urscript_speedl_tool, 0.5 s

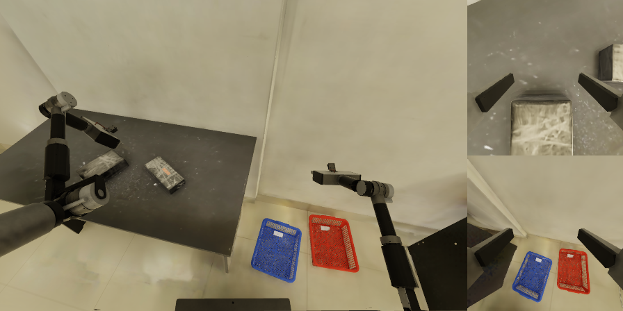R 412 752 563, -2 69 73, 100 3 -1, 82. L -502 644 644, 28 88 37, 79 0 -61, 82. Base. Camera 1462, 0 75 67, 100 0 0

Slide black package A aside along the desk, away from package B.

speedl(in_tool([0.000, 0.000, 0.000, 0.00, 0.00, 0.00]), a=5) # right
rq_move(0) # right
speedl(in_tool([-0.004, -0.003, 0.007, -0.02, -0.02, 0.02]), a=5) # left
rq_move(7) # left
set_base([0.000, 0.000, 0.000])
